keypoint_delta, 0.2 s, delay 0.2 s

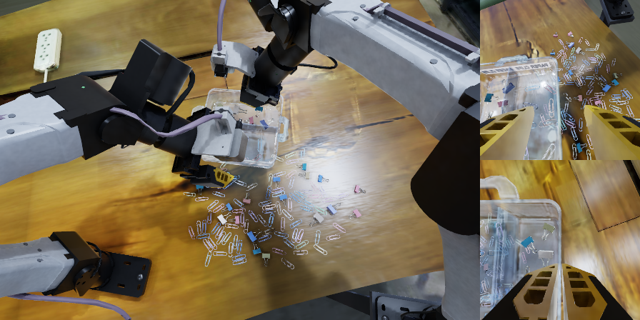R -19 453 323, -48 87 5, 15 2 99, 2. L -47 434 181, 68 73 -6, -19 10 -98, 60. Camera 563, -6 92 38, 100 7 0

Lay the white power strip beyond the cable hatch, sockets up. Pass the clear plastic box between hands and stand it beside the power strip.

R500500500501500504499500496 L503512499499504510493506502
